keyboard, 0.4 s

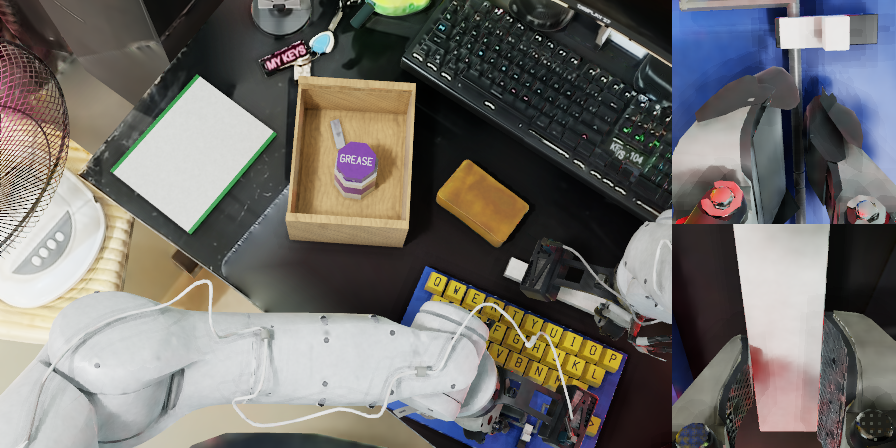R 344 1054 172, 0 100 0, 41 0 91, 24. L 203 1046 37, 43 88 -19, -42 0 -91, 3. Camera 1079, 0 97 26, 100 0 0

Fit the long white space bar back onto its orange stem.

R> a1 r11 s2 x12 L> x3
